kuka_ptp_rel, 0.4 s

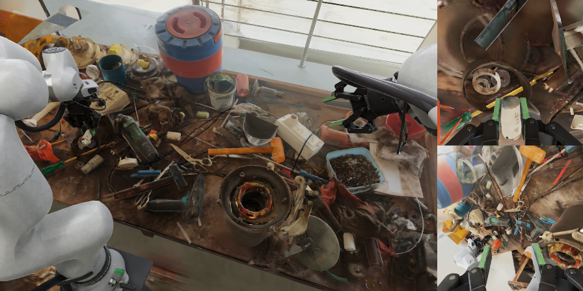R joints 23 -27 -17 -132 35 120 40, 469 -188 432, 20 63 -75, -64 -50 -58, 58. L joints 41 17 -9 -124 8 132 13, 432 632 84, -17 -4 -98, 26 -97 -1, 28. Camera -84 -62 975, 55 17 -81, 29 -96 0

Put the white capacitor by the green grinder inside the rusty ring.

L: PTP_REL {A1 2.20, A2 -2.20, A3 -1.31, A4 -4.22, A5 -2.04, A6 5.71, A7 12.12}
L: GRIP(0.4)
